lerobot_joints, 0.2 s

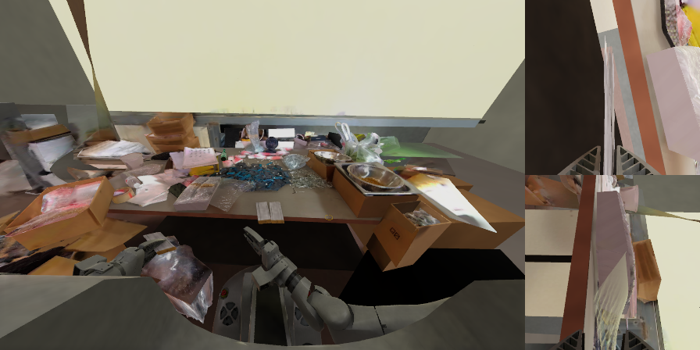R joints -65 -45 -90 -105 -48 -33 -35, 185 89 29, 75 66 1, 0 -1 100, 27. L joints 137 11 -40 -127 -114 30 18, 125 424 37, 88 -5 -48, 46 -22 86, 8. Base. Camera -236 23 564, 86 0 -51, 0 -100 0
{"right_j1.pos": -65.2, "right_j2.pos": -45.2, "right_j3.pos": -90.2, "right_j4.pos": -105.5, "right_j5.pos": -47.9, "right_j6.pos": -33.0, "right_j7.pos": -34.7, "right_grip.pos": 22, "left_j1.pos": 137.4, "left_j2.pos": 11.2, "left_j3.pos": -40.1, "left_j4.pos": -126.9, "left_j5.pos": -113.6, "left_j6.pos": 30.2, "left_j7.pos": 18.5, "left_grip.pos": 7, "forward.pos": 0.0, "left.pos": 0.0, "turn_left.pos": 0.0}

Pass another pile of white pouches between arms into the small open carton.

{"right_j1.pos": -67.2, "right_j2.pos": -46.7, "right_j3.pos": -89.1, "right_j4.pos": -106.0, "right_j5.pos": -46.8, "right_j6.pos": -35.3, "right_j7.pos": -36.8, "right_grip.pos": 23, "left_j1.pos": 139.1, "left_j2.pos": 11.1, "left_j3.pos": -41.9, "left_j4.pos": -129.8, "left_j5.pos": -114.6, "left_j6.pos": 28.5, "left_j7.pos": 24.4, "left_grip.pos": 1, "forward.pos": 0.0, "left.pos": 0.0, "turn_left.pos": 0.0}
